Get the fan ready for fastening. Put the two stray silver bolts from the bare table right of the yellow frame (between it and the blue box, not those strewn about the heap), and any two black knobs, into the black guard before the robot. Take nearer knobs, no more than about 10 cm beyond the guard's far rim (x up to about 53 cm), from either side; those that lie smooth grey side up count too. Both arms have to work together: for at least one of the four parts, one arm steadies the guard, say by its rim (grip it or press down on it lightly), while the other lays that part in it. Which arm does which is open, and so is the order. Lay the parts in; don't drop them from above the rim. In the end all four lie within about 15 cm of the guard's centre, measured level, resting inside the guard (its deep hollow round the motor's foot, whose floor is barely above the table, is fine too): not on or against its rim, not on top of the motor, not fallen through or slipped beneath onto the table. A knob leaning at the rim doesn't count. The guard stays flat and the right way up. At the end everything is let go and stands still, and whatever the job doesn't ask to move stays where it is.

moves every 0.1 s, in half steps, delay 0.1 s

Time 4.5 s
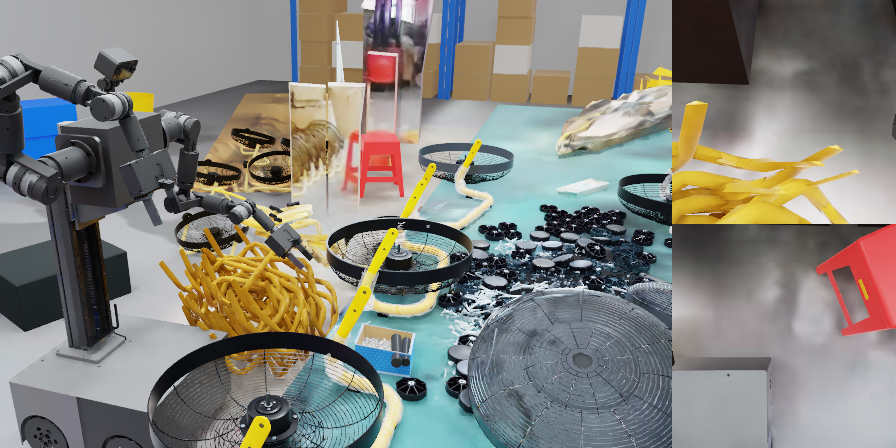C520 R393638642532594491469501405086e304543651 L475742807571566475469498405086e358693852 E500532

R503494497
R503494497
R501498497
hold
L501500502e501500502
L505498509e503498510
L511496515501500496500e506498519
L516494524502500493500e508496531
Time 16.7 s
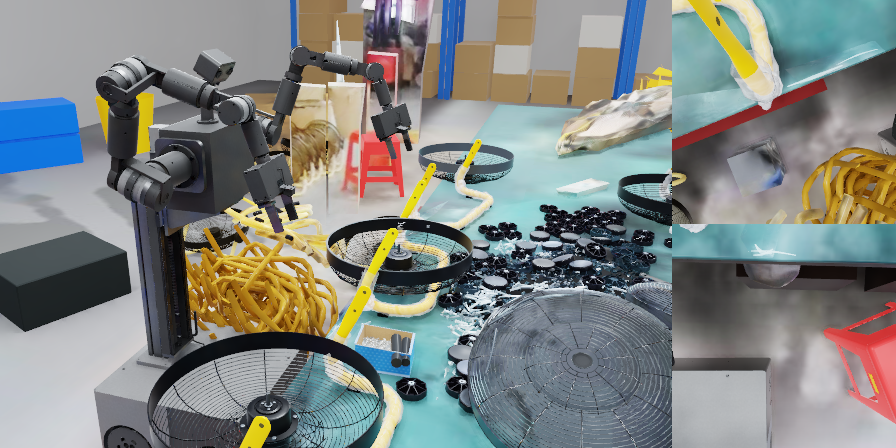C520 R472637628532594490469501405086e383543638 L564637814532594489434514426086e472551829 E500532

B519504500
B520504500
B520503500
B520503500
B519503500
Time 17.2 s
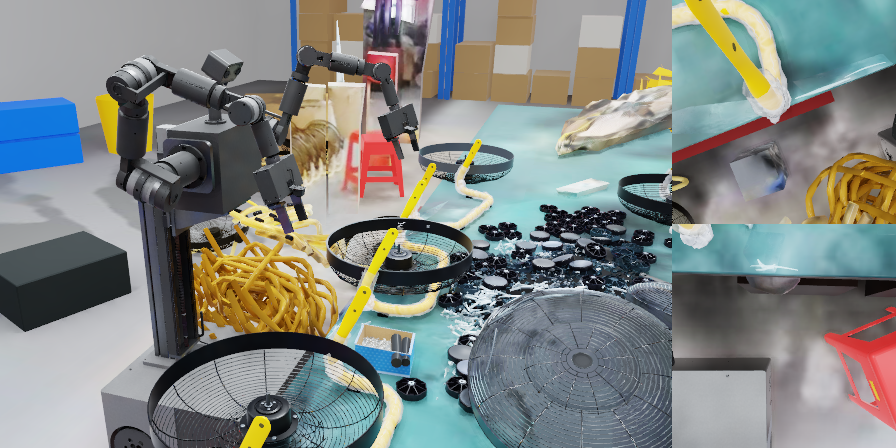C520 R479637626532594490469501405086e390543637 L570637812532594489434514426086e479551827 E500532

B519504500
B519504500
B519504500
B519504500
B519504500
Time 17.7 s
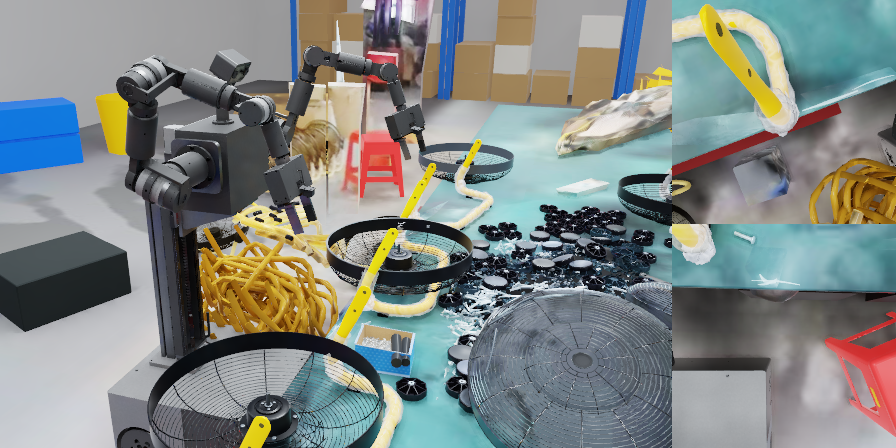C520 R485637626532594490469501405086e396543636 L576637811532594489434514426086e485551826 E500532

B519504500
B519504500
B519504500
B519504500
B519504500
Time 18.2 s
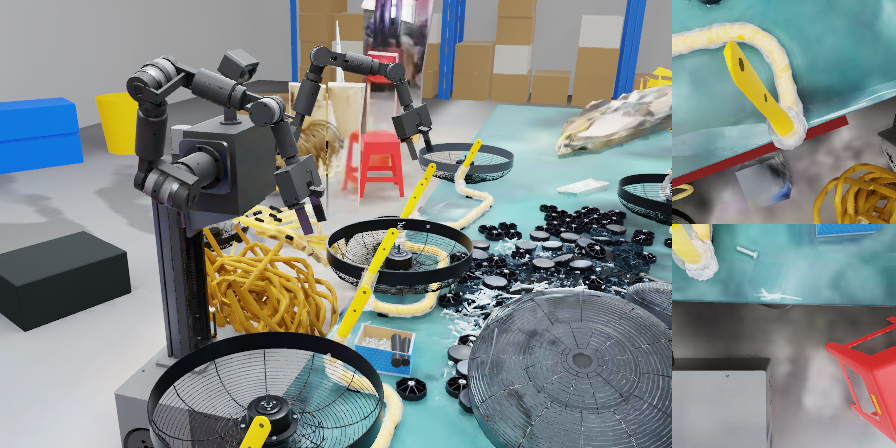C520 R491637625532594490469501405086e402543635 L582637810532594489434514426086e491551825 E500532

B519504500
B519504500
B519504500
B519504500
B520504500
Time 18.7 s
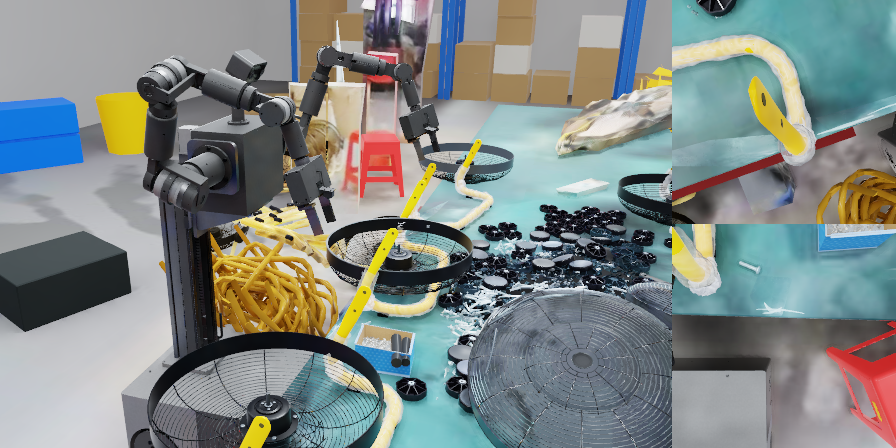C520 R497637624532594490469501405086e408543634 L588637809532594489434514426086e497551824 E500532

B520504500
B520504500
B519504500
B519504500
B519503500
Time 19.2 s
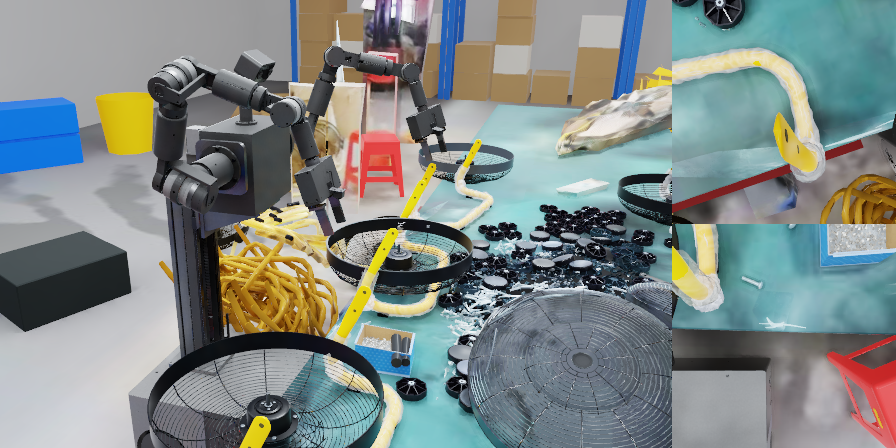C520 R503637622532594490469501405086e414543633 L594637808532594489434514426086e503551823 E500532

B519503500
B519503500
B519504500
B519504500
B519504500
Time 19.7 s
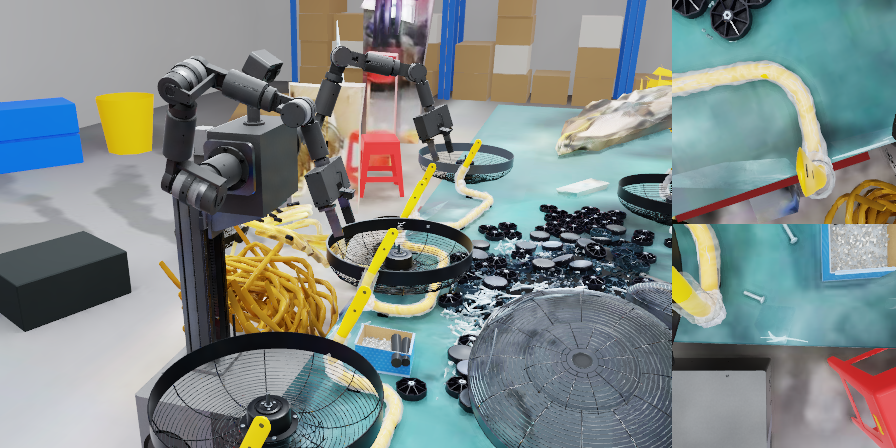C520 R509637621532594490469501405086e420543632 L600637807532594489434514426086e509551822 E500532

B519504500
B519504500
B519504500
B519504500
B520504500
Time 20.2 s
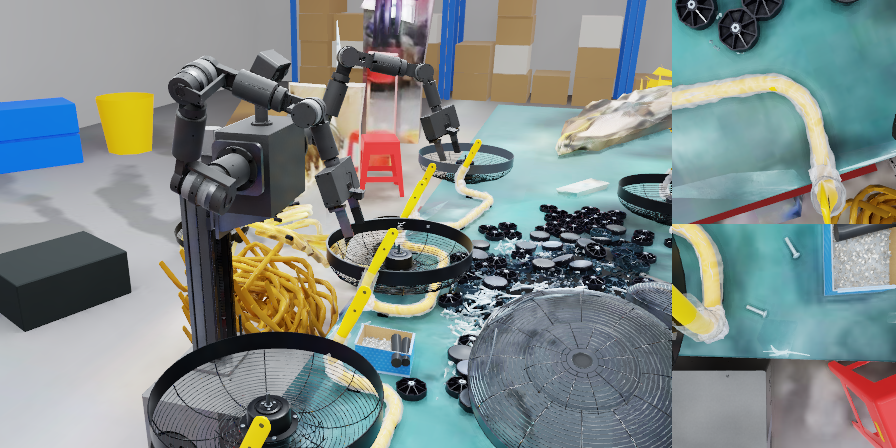C520 R515637620532594490469501405086e426543631 L606637806532594489434514426086e515551821 E500532

B520504500
B520504500
B519504500
B519504500
B519504500
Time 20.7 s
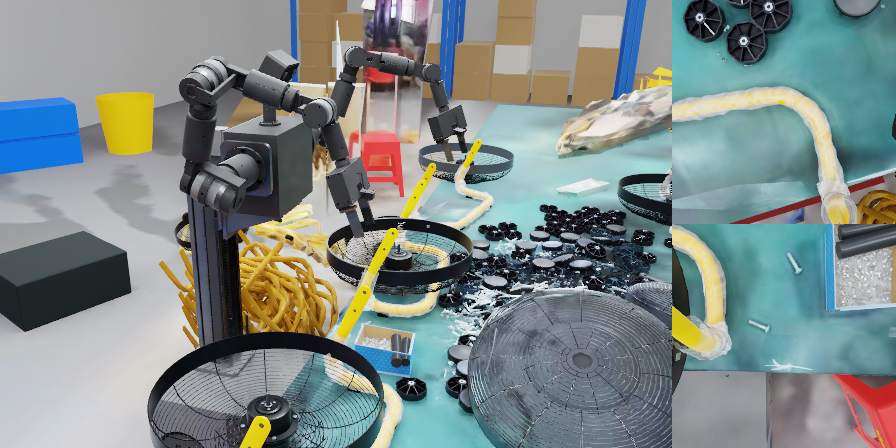C520 R521637619532594490469501405086e433543630 L613637805532594489434514426086e521551820 E500532

B519504500
B519504500
B519504500
B519504500
B519503500
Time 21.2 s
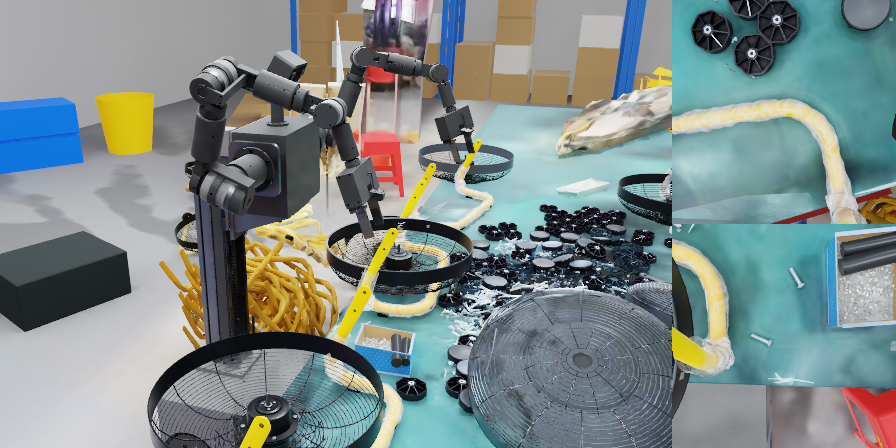C520 R527637618532594490469501405086e439543629 L619637804532594489434514426086e527551819 E500532

B519503500
B519503500
B519504500
B519504500
B520504500
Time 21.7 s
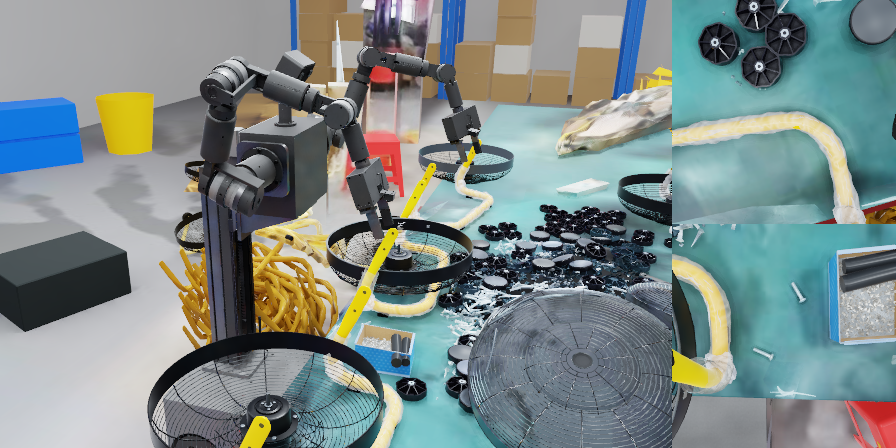C520 R534637617532594490469501405086e445543627 L625637803532594489434514426086e534551818 E500532

B520504500
B520504500
B514503500
B509503500
hold
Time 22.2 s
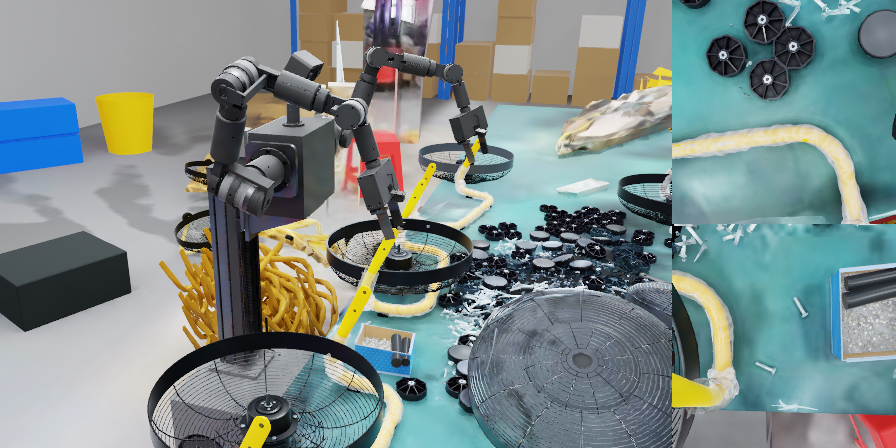C520 R539637616532594490469501405086e450543626 L631637802532594489434514426086e539551817 E500533

hold
hold
E500642
E500642
E500599
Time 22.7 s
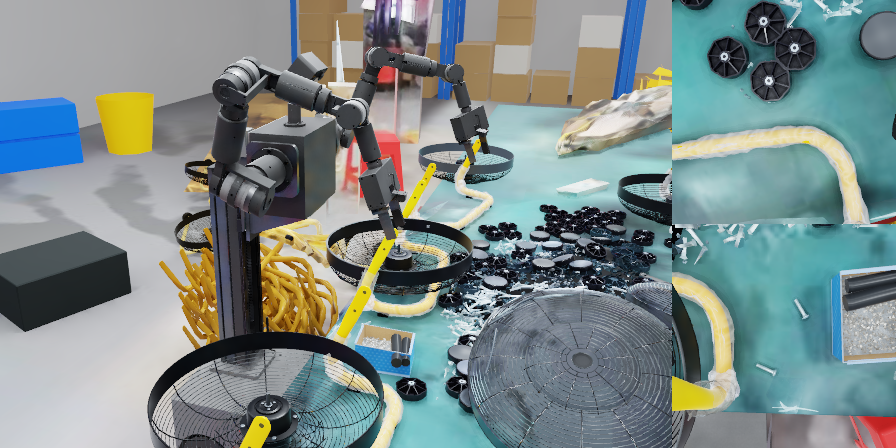C520 R540637616532594490469501405086e451543626 L631637802532594489434514426086e540551817 E500542

E500530
hold
hold
R501510497499496503493 L503512501504506501500
R501522496499494504493 L505522503509512501500
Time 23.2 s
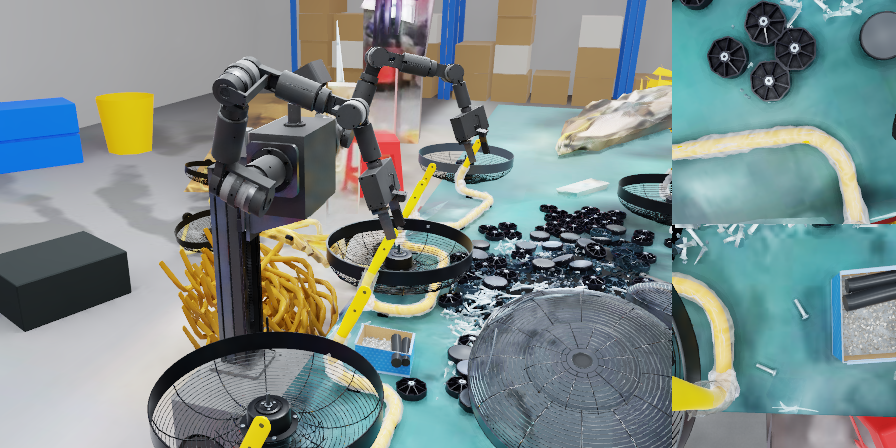C520 R540638616532594490469500405084e451543626 L631637802532594489434514427086e540552817 E500560

R503528495499494504500 L505526503509514501500
R503530497497492505500 L507526502507514502500
R501522497497494505500 L507520502505512503500
R501522497499496504493 L505520503507512502500
R503526497499494504493 L505524503509514501500
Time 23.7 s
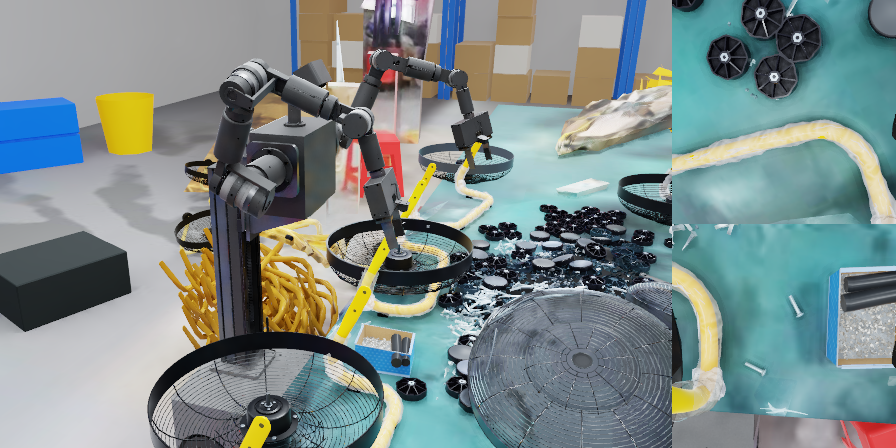C520 R541644615528595490474498403078e456544624 L633643803529595492425518436086e544554816 E500560

R503528497499492504500 L507526502507514502500
R503528495499492504500 L507526502507514502500
R501522497499496504500 L505520503507512502500
R501522497499496504490 L505520503507512502500
R503526497497494505490 L507524502507514502500
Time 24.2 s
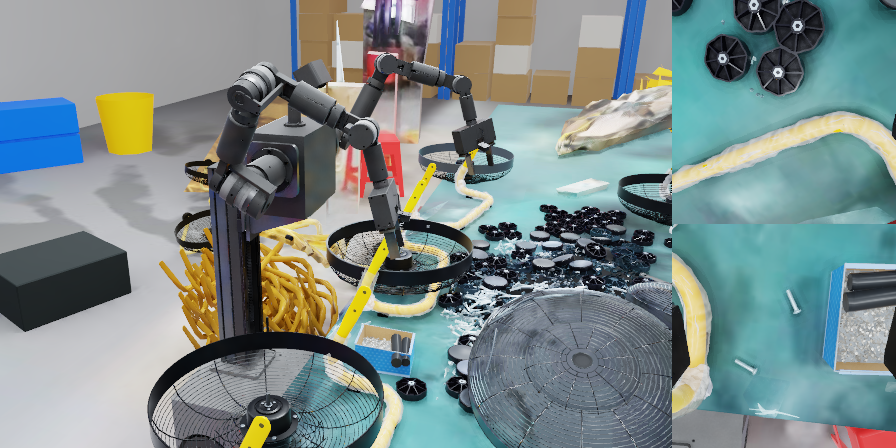C520 R541650614525596491480496402071e461546622 L634649803527596495417521448086e548557816 E500560

R503528495497494505500 L507528502507514502500
R503528495499492504500 L508528504507514502500
R501522497499494504500 L505520503505512503500
R501522497499496504489 L505520503505512503500
R503526497499494504489 L507524502507514502500
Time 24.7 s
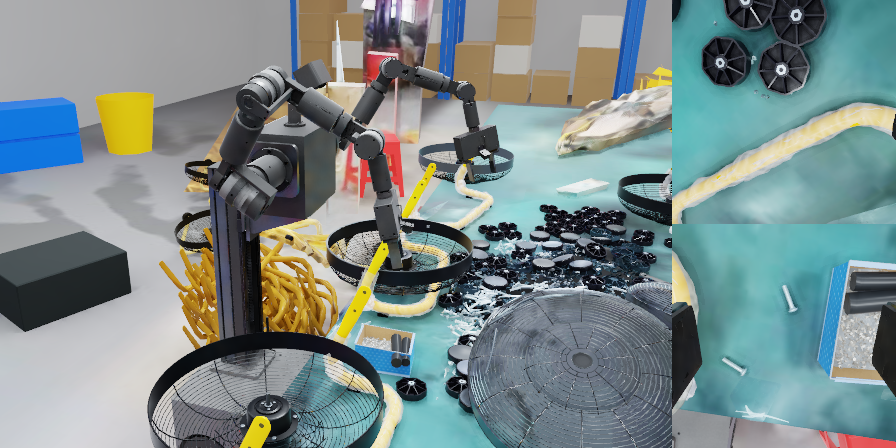C520 R542657613521597491486494401061e466548620 L636655804525597497411522460086e552561816 E500560

R503528497499494504495 L508528504508514504500
R503528495499494504500 L508528504508514504500
R501522497499494504500 L505522503505512503500
R501522497499494504488 L504520501505512503495
R503526497499494504488 L507524502505514503495
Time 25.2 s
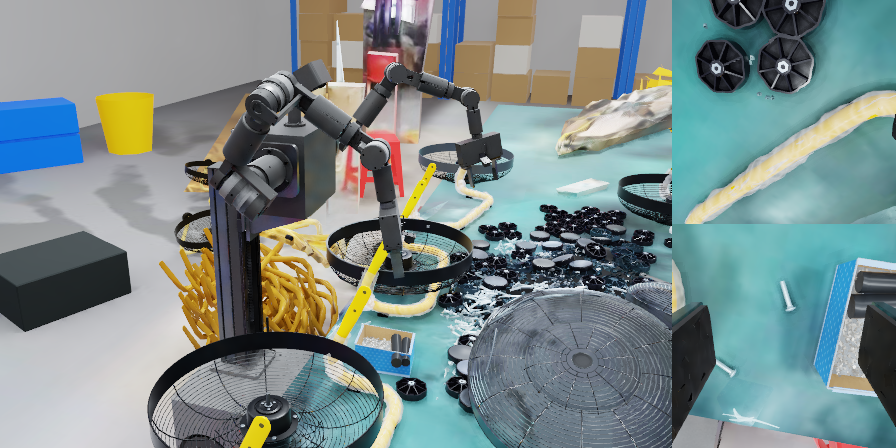C520 R542664612518598492493493401046e472551619 L638662805522598500406522474084e557566815 E500560

R503528495499494504500 L507528502507514502500
R503528495499494504500 L507528502508514504500
R501522497499496504500 L505520503505512503500
R501522497499494504491 L503522503505512503500
R503526497501492504491 L505524503506514504500
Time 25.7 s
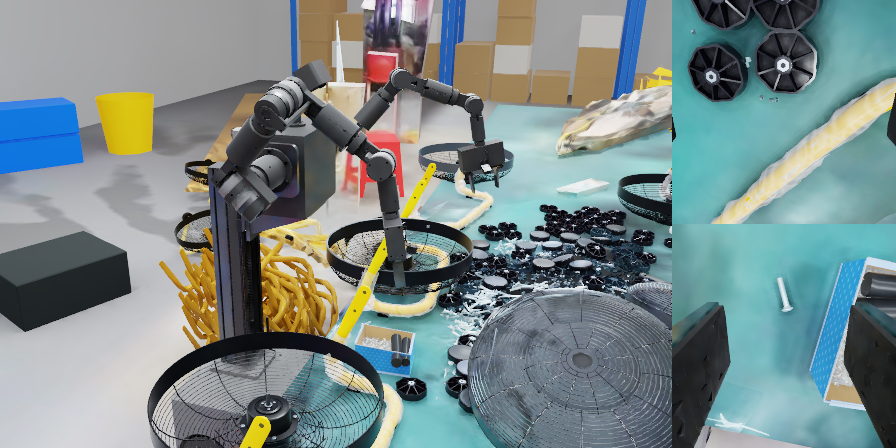C520 R543670611515599492497492400040e477554617 L639668805520598503403520486082e561570814 E500560

R503528497500494506500 L505528503506516504500
R501528497500494506500 L505526503506516504500
R499522498499494504500 L504520501505510503500
R501522497499494504500 L503522501505510503500
R503526497499492504500 L505524503506514504500
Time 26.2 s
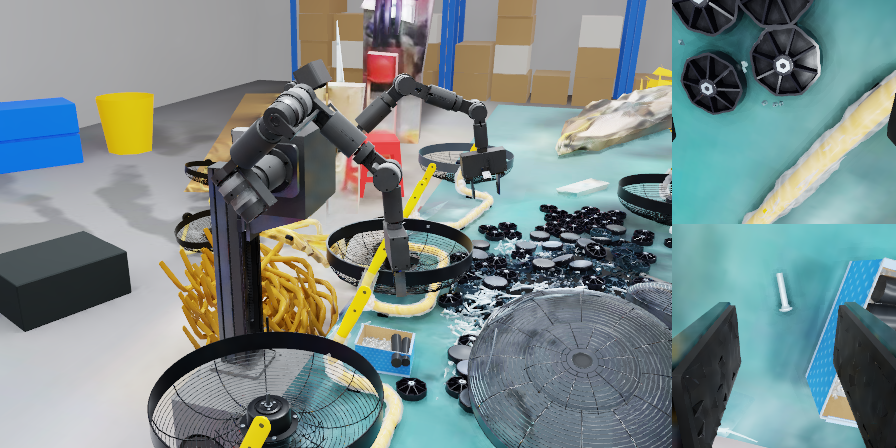C520 R544677610510599493504492400034e483558615 L641675806517598506401517501082e565576813 E500560

R501528497499492504500 L505526503506516504500
R501528497502492506500 L503526501506516504500
R501522497501494504500 L503520501505512503500
R501522497499496504494 L503520501505510503500
R503522497499494504494 L504520501503512503500
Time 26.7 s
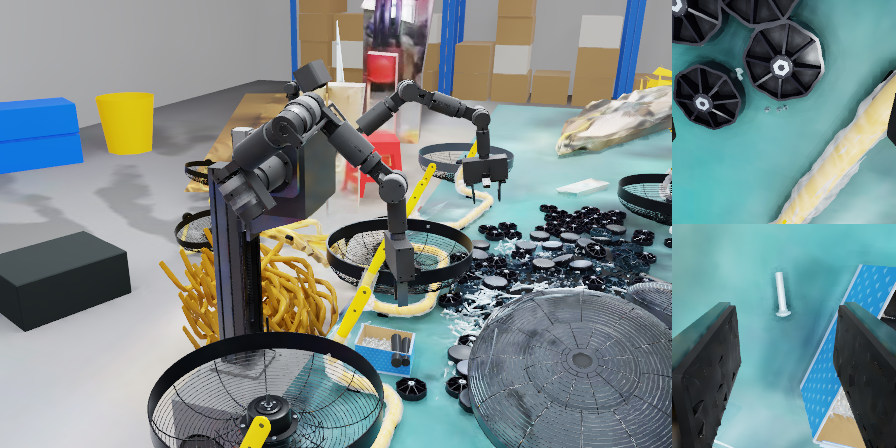C520 R544683609507600493511492401032e487562614 L642680806515599508402514513082e567581812 E500560

R501522497501494504500 L503520501504512505500
R499520498501496504500 L503518501504510505500
R499518498499496504500 L503518501503510503500
R502516499 L503516501503508501500
R502512499501496502500 L501512502503506501500
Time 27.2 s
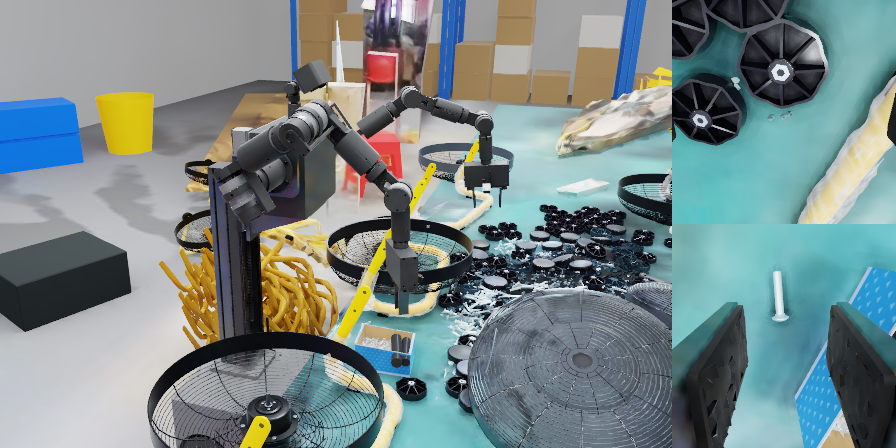C520 R544688609504600493515493401029e491566613 L642685807513599510403510524082e570586811 E500560

R500512500 L500510500503506501500
R500512500 L502512499503506501500
R499512498500498500500 L502512499503506501500
R500510500 L501510502503504503500
R500508500501498502500 L501508502501504502500
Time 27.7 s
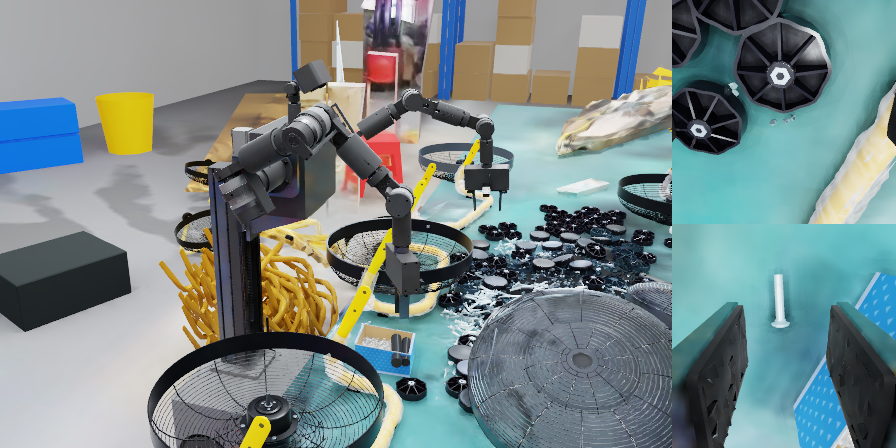C520 R545691609504600494518493402029e493568612 L643688807512599512405508529082e571589810 E500560

R502508499 L500510500501504502500
R500508500 L502508499501504502500
R500506500 L500508500501504502500
R500506500 L500506500
R499506498499498503500 L500506500502504499500
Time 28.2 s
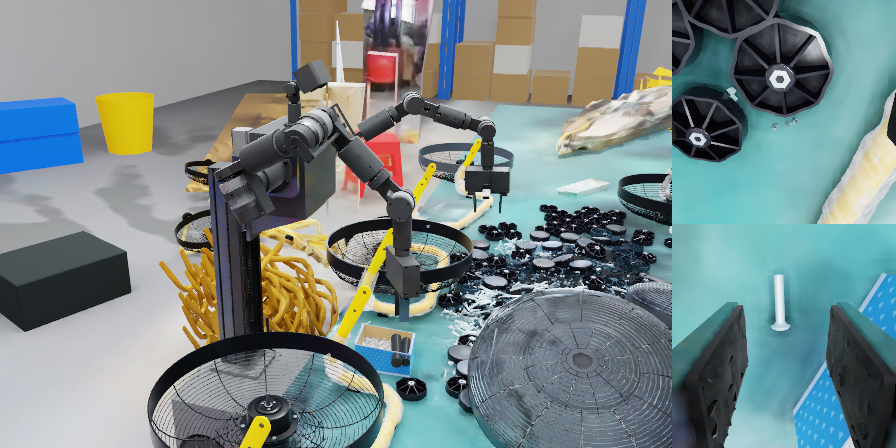C520 R545693609503600494519494402029e494569612 L643689807511599512406507533082e572592810 E500560

R500506500 L500506500
R500506500 L503506501501504502500
R500508500 L503506501
R502506499 L498508501501502502500
R500506500 L500506500503504501500
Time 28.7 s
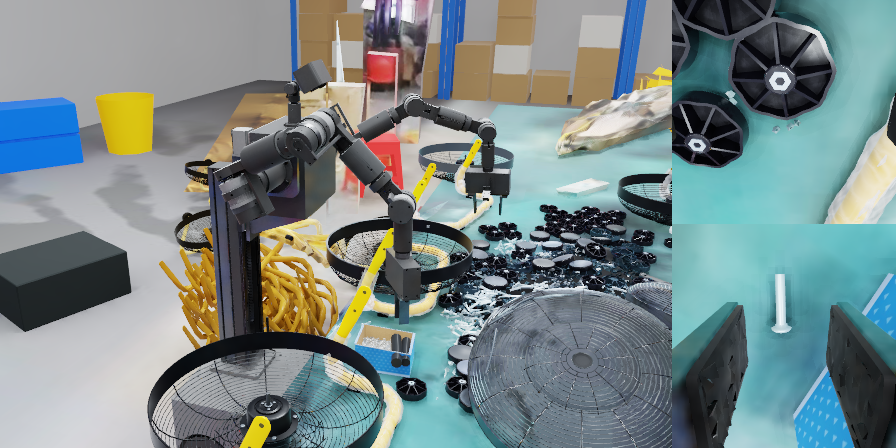C520 R545695609502600494519494402029e495570612 L644691807511599512407506535082e572593810 E500560

R500506500 L502506499
R502506499500498500500 L500506500501502502500
hold
hold
hold
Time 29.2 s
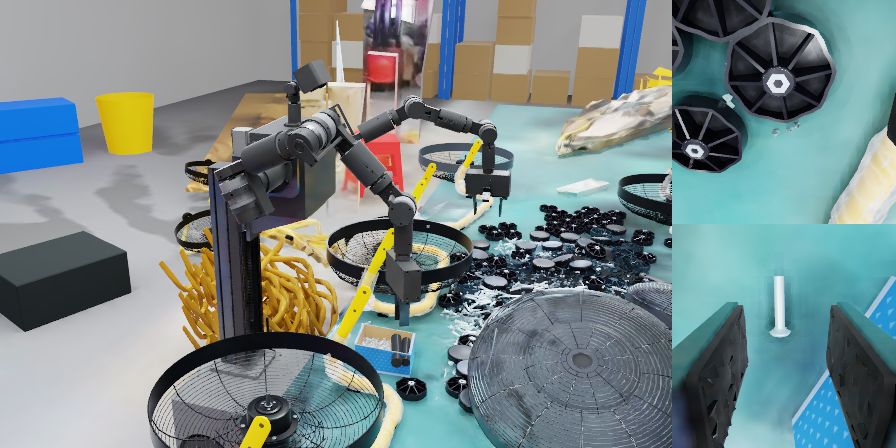C520 R545696609501600494520494402029e496571612 L644692807510599513407504537082e573596809 E500560

hold
R498512501 L503512501
R496524501 L505522503
R496528501 L503528503500502500500
R498520501 L503518501
R500520500501498502500 L503516503
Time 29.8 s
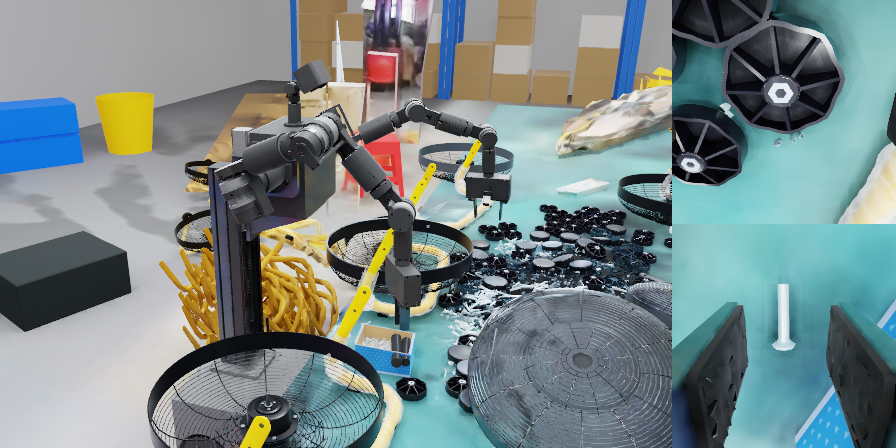C520 R545700609502600494521494402029e497573611 L644696807510599513408504538082e574598809 E500560

R500524500 L503524503
R498528501 L503528503
R498520501 L501518502
R500514500 L501518504
R499514498 L503524503
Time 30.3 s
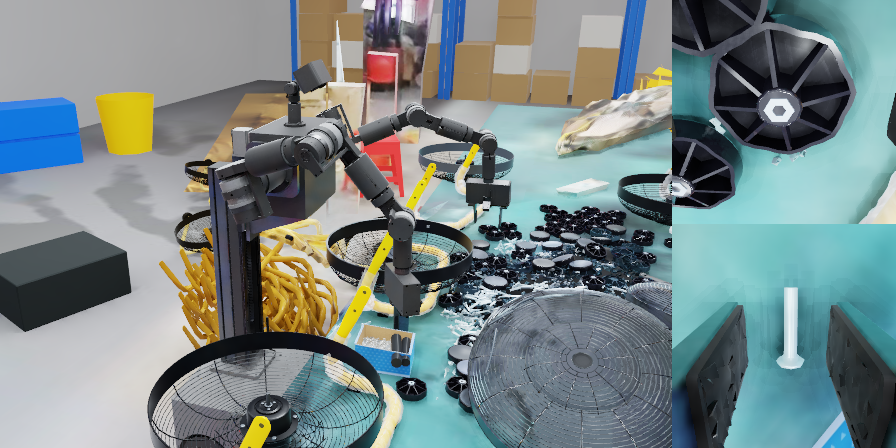C520 R544706609501600494521494402029e500577611 L645701808510599513408504538082e575602809 E500560

R499510498 L501518502
R500508500 L501516504
R500510500 L503522503
R500508500 L501516502
R500506500 L501510502
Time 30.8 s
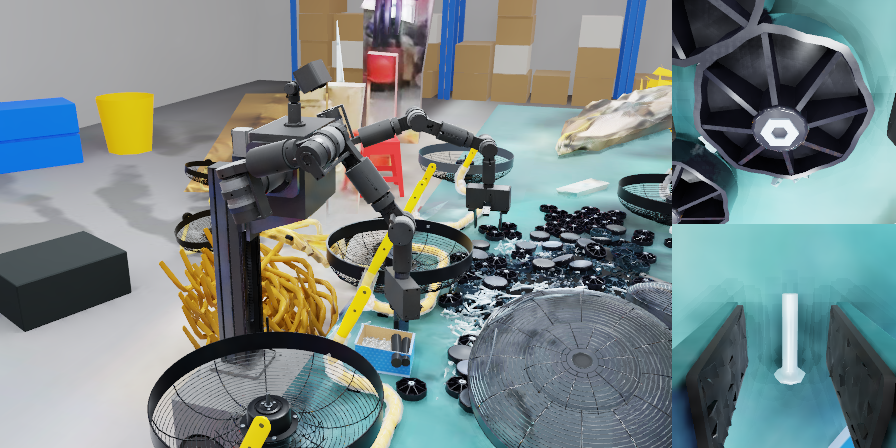C520 R544708609501600494521494402029e501578611 L645707809510599513408504538082e575606809 E500560

R500506500 L503510501
R500504500 L501508502
R500504500 L500506500
R500502500500500500471 L500502500500500500460
R500502500500500500471 L500502500500500500460
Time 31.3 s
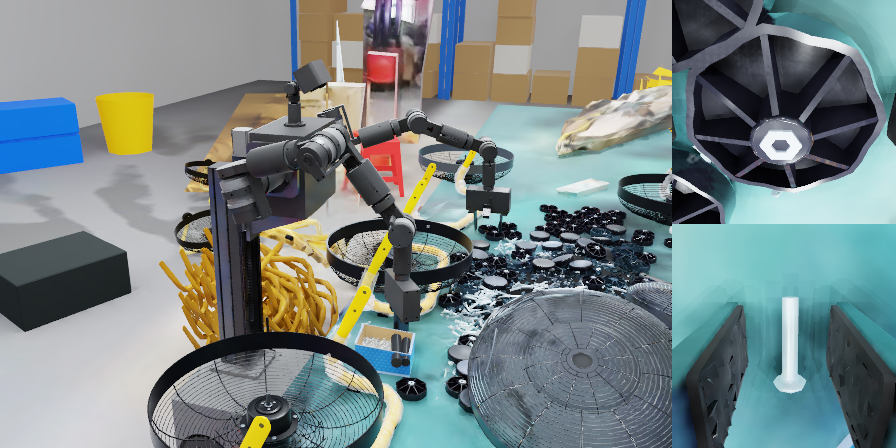C520 R544709609501600494521494402017e501579611 L646708809510599513408504538073e576608809 E500560

R500490500500500500493 L500488500500500500460
R498478501 L497478499500500500460
R499472503 L499472496499500498460
R501472502 L497472497
R501472502 L499470496
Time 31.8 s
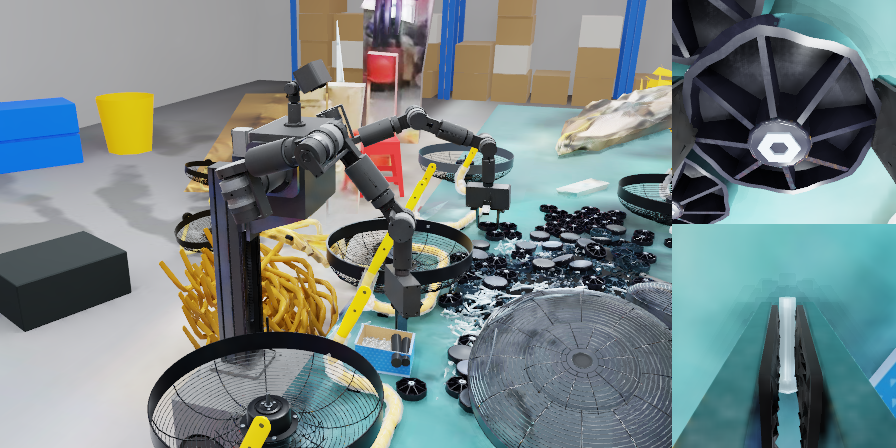C520 R544705609501600494522494403005e500577611 L645704808510599513408504538064e575604810 E500560

R501472502 L499470496
R499474503 L497474497
R500486500 L499486498
R500496500
hold
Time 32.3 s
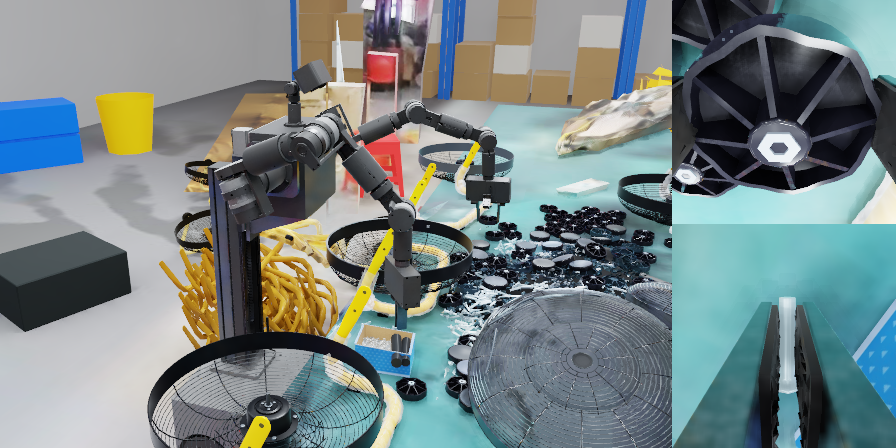C520 R544700609501600494522494403005e497573612 L645699808511599512408505538064e574599810 E500560

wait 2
R502492506500506500496 L496490495
R506482511503512501496 L492480490501500502490
R506480513503514501496 L490476489
R506480513501514502496 L489476487
R506484511501510502496 L492480490501502502490
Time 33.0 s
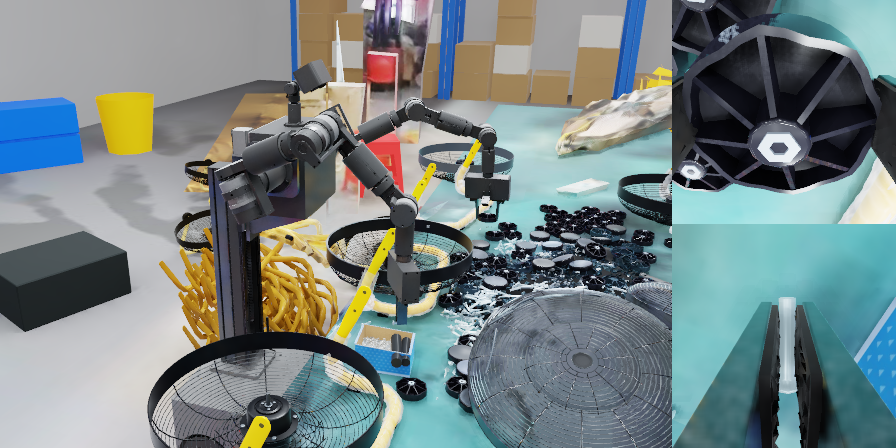C520 R545697611499600495514495401005e497572613 L643695806510599512408504538064e573596809 E500560

R506484511501510502496 L491484486
R504484511501514502496 L488486483501500502490
R506482513501514502496 L486484482501500504490
R506482513501512502496 L485484480
R504484513501512502496 L487486481
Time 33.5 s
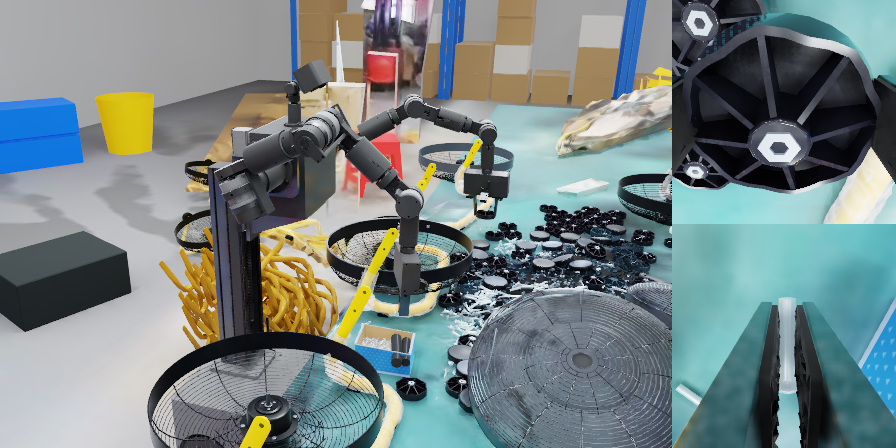C520 R546692614497600496502496400005e497571617 L640691802507599514408501539064e572593806 E500560

R504484513503512501496 L487488481499502503490
R507484515501512502496 L485488480
R507482515501514502496 L483490480501502502490
R507482515501512502496 L485488480501502504490
R506484513501512502496 L486490482
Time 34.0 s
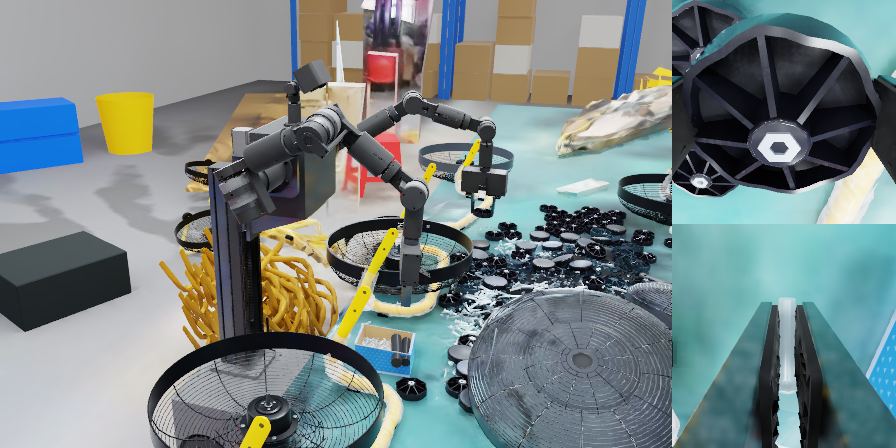C520 R548687618494600497489497401004e498570620 L636687796505599514408499540064e570589803 E500560

R505484515501512502496 L485490480
R506482517501512502496 L485490480501500502490
R507482516501510502496 L485490480
R507484516501510502496 L484490478499502504490
R507484515501512502496 L487490479
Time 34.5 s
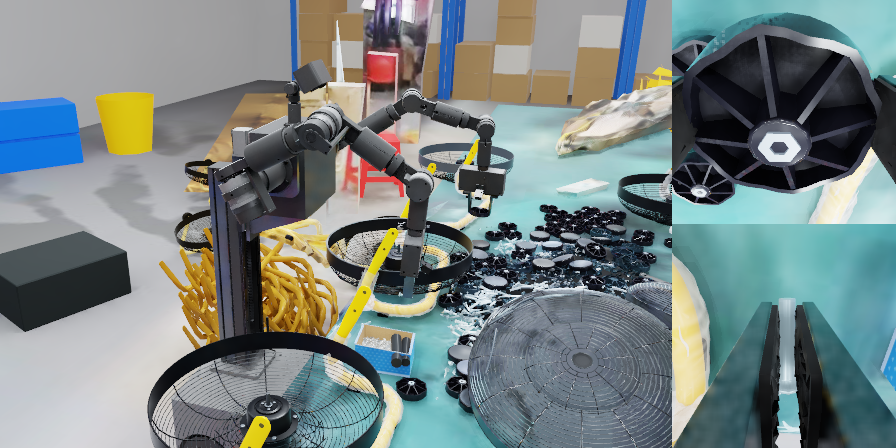C520 R549683622493600499479497402004e498569623 L632685792503599514408497540064e568588801 E500560

R505484515501510502496 L485492480
R506484517501510502496 L483492480501500502490
R508484518501510504496 L484490478
R508484518499508504496 L484492478501502504490
R505488515499508503496 L485492480
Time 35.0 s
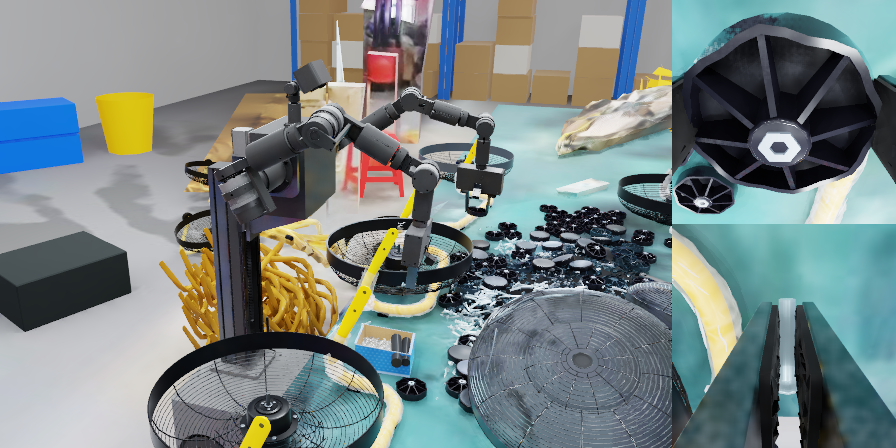C520 R552679626490600500470497405004e499569626 L628682786501599514409495541064e566586798 E500560

R506488517501506502496 L483492480
R506486519501506502496 L485490480501500502490
R506486519501506502496 L484492478
R506486519501506502496 L484492478499502503490
R506488517 L485492480
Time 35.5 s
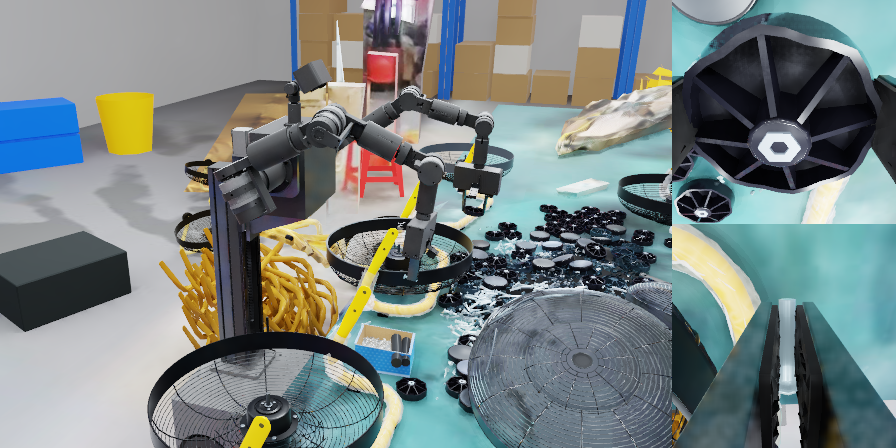C520 R553675631488599500463496407004e501570630 L623680780499599514409493542064e565585795 E500560

R506490519501502502496 L486492482501500502490
R507490521 L485492480
R507490523 L482492478501502504490
R507490523501502502496 L482492478
R506490519 L485494480
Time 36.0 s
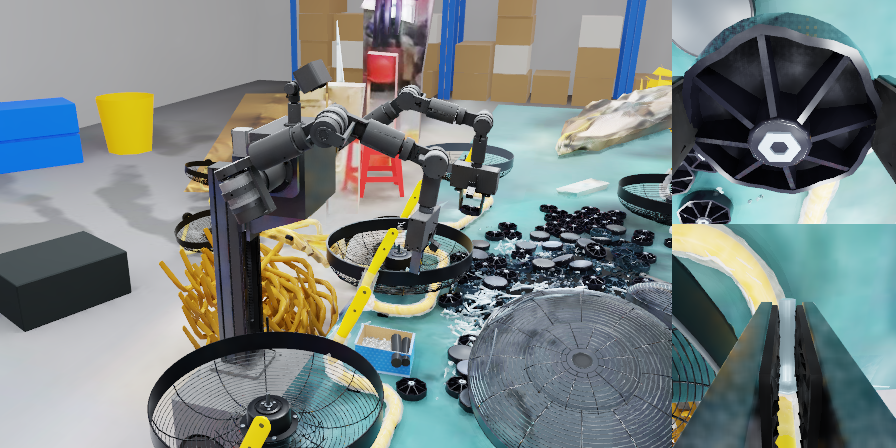C520 R555672636487599501462496408004e502571633 L620678775497599515410491542064e563584792 E500560

R504492520501498502496 L485492480499500503490
R506494523 L484492478
R506496525501498502496 L484492478
R507496523501496502496 L484492478501502502490
R507496521 L486492482
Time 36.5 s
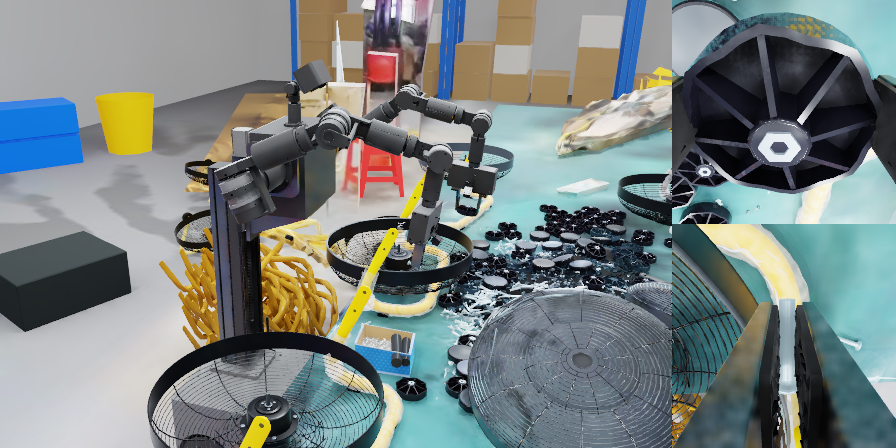C520 R557670641485599501463496407004e504573636 L616676770496599514410490543064e561583789 E500560

R505498522 L485492480
R504500524500496500496 L482492478499500503490
R504500526 L482492478
R506500525500496500496 L482492478501502502490
R505500522 L485492480
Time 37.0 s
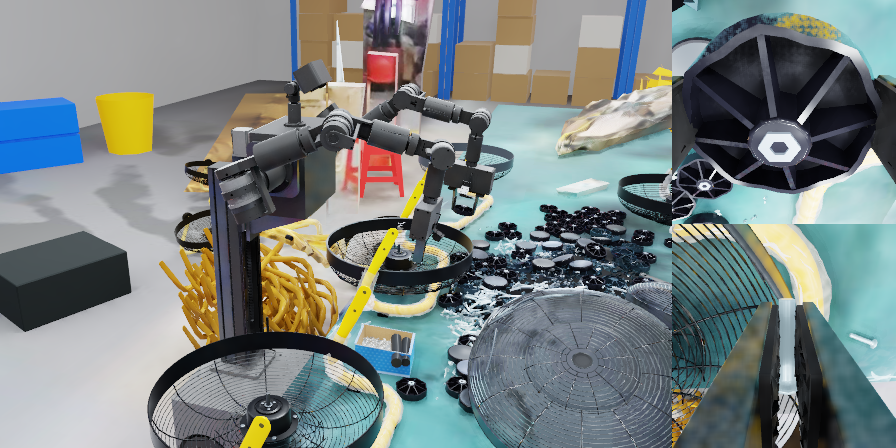C520 R558670648485599501466496406004e505575639 L611674764494599514411488544064e559582786 E500560

R503502522 L485494480
R504506524499502498496 L485494480501500502490
R504508524e502500499 L482492478
R502506525499502498496e502502499 L482492478499502503490
R502506520 L485492480
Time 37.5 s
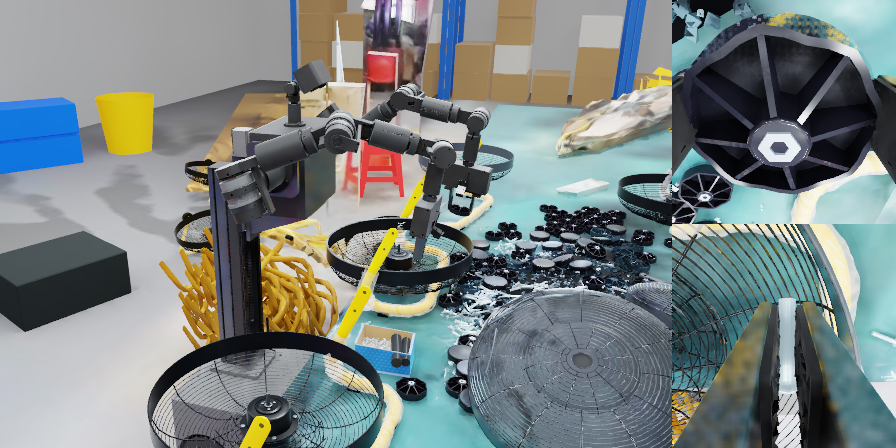C520 R559671654486599501465496406005e506576642 L607672759492599515411487544064e557582784 E500560

R502508518499508498496 L485494480
R500510519499512498496 L485494480
R499510517499512498496 L482494478
R501510516497512497496 L482494478499502503490e500502500
R501508516497510497496 L485494480e503506501
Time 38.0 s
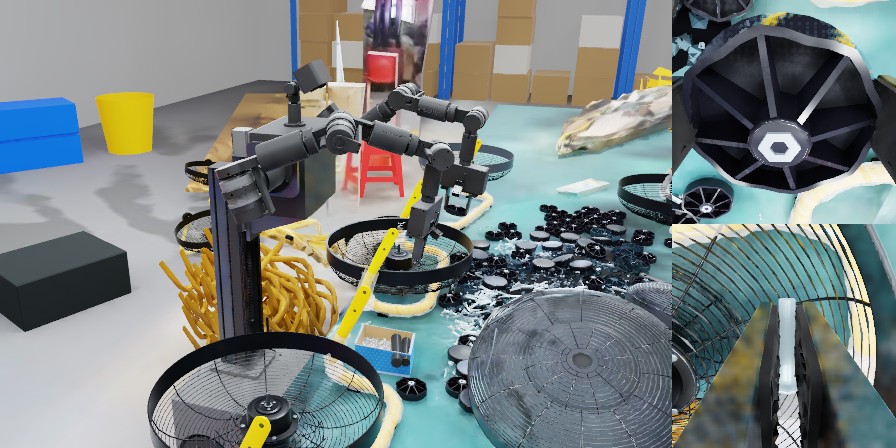C520 R559673659488599501457496410005e506576643 L603670753492599514412486545064e555582781 E500560

R501508515499510498496 L486496482
R499508511499512498496 L482496478
R499508511499514498496 L482496477
R499508511497514499496e502500493 L482494478500502500490
R499508509497512499496e501500491 L485496480
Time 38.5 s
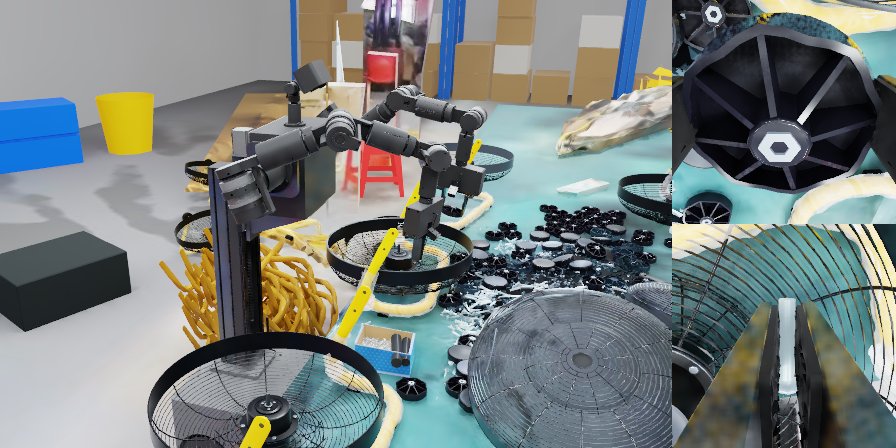C520 R559675662490599501447495416004e505576646 L598669748491599514412486546064e554582780 E500560

R498508507499510498496 L485498480498502501490e501500502
R498508507499512498496 L482500478e502500506
R499508509499514498496 L483500480498504501490
R499508509499514498496 L482500478
R498508507499512498496 L483500480
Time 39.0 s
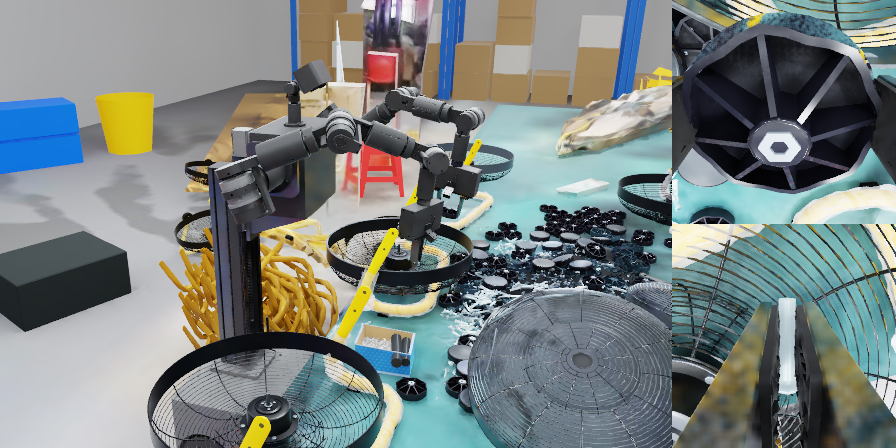C520 R559678665491600501437495423004e505576645 L594669742491599513413486548064e553582779 E500560

R498508507499512498496 L483502480497502499490
R500508506497512499496 L484504478
R500508506497512499496e503502491 L484506478497504499490
R498508507499514498496e504500486 L482508478e501502504
R499508504499512498496 L483506480497504499490e504502505
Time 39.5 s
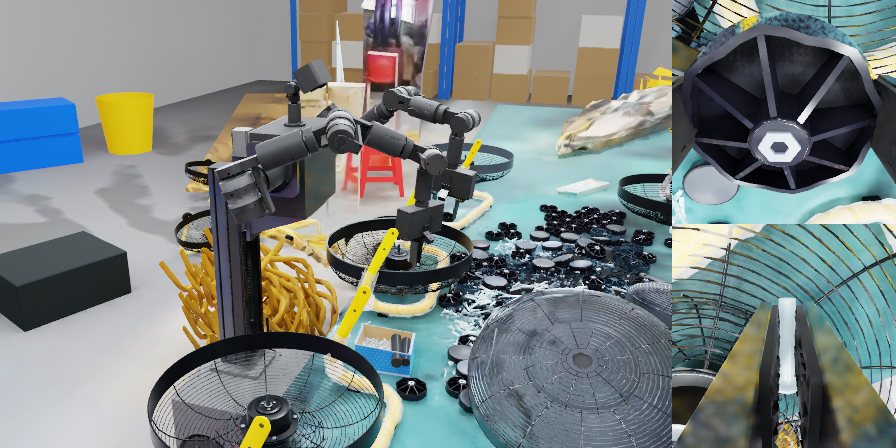C520 R559679666493600500428495431004e505576646 L589670736492599511414487550064e551581777 E500560

R499508504499512498496 L486510482
R497508505499512498496 L486512483497504499490
R497510505499512498496 L484514482
R498510507499514498496 L485512480497504499490
R500508506499512498496 L486512482496504499490
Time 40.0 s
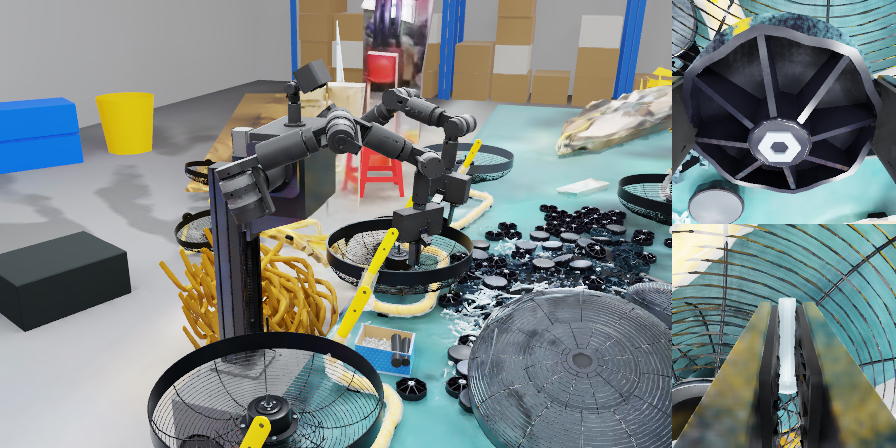C520 R558682668495600501420496440004e505575646 L585673732493599510416489553064e551581777 E500560

R499508504499512498496e504504488 L486514483496504499490e507502508
R497510505499512498496e504504486 L487518485497504499490e509504508
R497510505500512500496 L489520485497504499490
R499510504500514500496 L486520483497504497490
R499510504499512498496 L487518485
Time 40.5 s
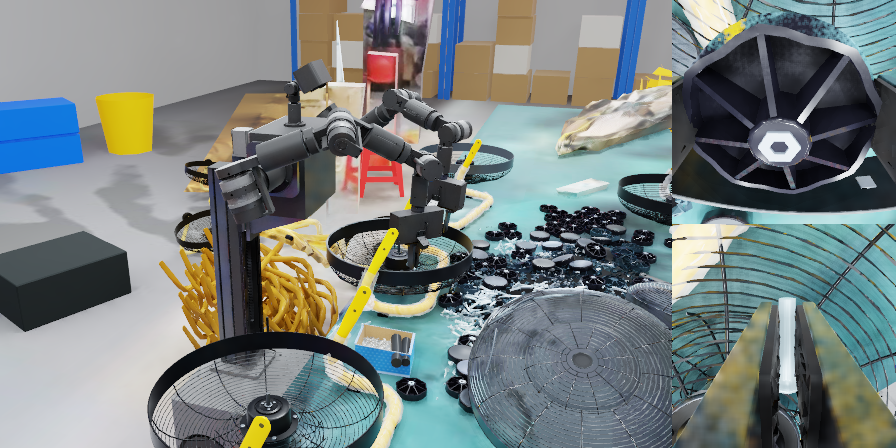C520 R558684669496600501413497451004e505576645 L581677727495600506418492556064e551582777 E500560

R497510505499512498496 L489518487497504499490
R497512505499512498496 L490522489497504499490e510508505
R499512503499512498496 L490524489497504499490e513510506
R499512503499514498496e505506490 L490524489497504499490
R499512504499512498496e506506487 L490520489497504499490
